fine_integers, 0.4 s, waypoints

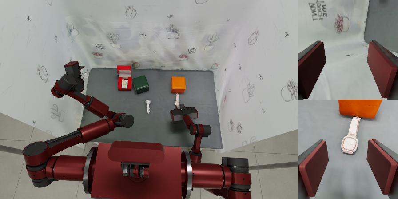R 440 -229 90, 71 15 -69, 21 -98 1, 42. L 534 375 343, 76 -4 -65, -65 -9 -75, 45. Camera -16 -35 1300, 38 1 -92, 5 -100 1
43988,-22913,9020,-28025,-2961,-12059,4193,53369,37475,34290,-17973,16644,-8670,4512

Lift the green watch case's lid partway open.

50560,-13102,8135,-24496,-8462,-11524,1307,57075,36219,31994,-18012,16665,-8733,1424
